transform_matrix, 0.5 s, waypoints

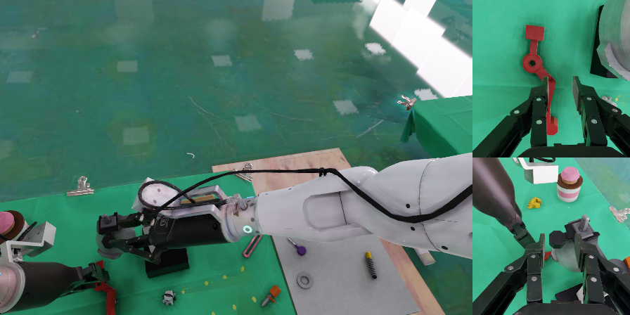R 502 76 240, 28 82 -50, 95 -32 1, 35. L 482 155 86, 30 -29 -91, 18 -92 35, 28. Camera 220 -48 763, 63 -19 -75, -20 -98 7
right matrix: 0.153 0.947 0.283 0.502 0.472 -0.321 0.821 0.076 0.868 0.008 -0.496 0.240; gripper: 0.035
left matrix: 0.938 0.179 0.296 0.482 0.267 -0.920 -0.288 0.155 0.221 0.349 -0.911 0.086; gripper: 0.028

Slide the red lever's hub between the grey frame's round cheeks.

right matrix: 0.152 0.947 0.283 0.502 0.472 -0.321 0.821 0.076 0.868 0.009 -0.496 0.239
left matrix: 0.938 0.209 0.278 0.483 0.286 -0.918 -0.274 0.150 0.198 0.336 -0.921 0.063
